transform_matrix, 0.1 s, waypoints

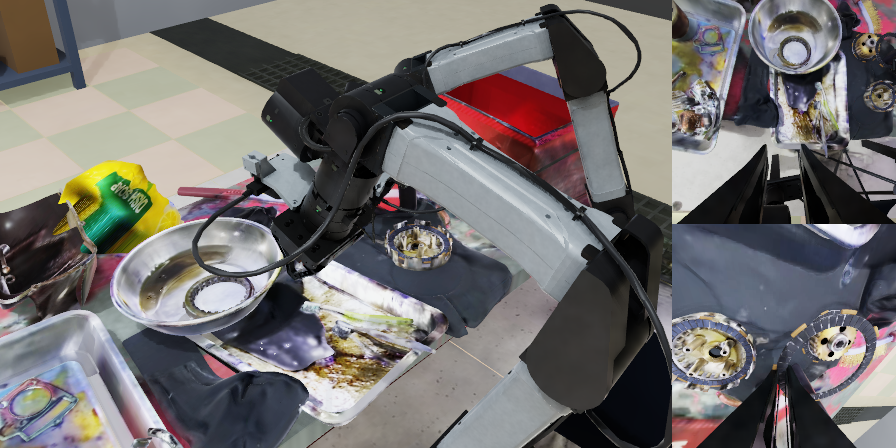R 385 -127 95, 22 4 -97, 96 15 22, 10. L 247 264 275, 42 -11 -90, -11 -99 7, 35. Camera -112 740 741, 46 -68 -57, -83 -55 0
right matrix: -0.154 0.963 0.221 0.385 0.988 0.148 0.044 -0.127 0.010 0.225 -0.974 0.095; gripper: 0.010
left matrix: 0.900 -0.111 0.422 0.247 -0.072 -0.992 -0.108 0.264 0.430 0.067 -0.900 0.275; gripper: 0.035

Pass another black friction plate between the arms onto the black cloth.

right matrix: -0.337 0.903 0.267 0.364 0.941 0.315 0.121 -0.120 0.025 0.292 -0.956 0.124; gripper: 0.000
left matrix: 0.893 -0.046 0.447 0.244 -0.013 -0.997 -0.077 0.235 0.449 0.063 -0.891 0.266; gripper: 0.034
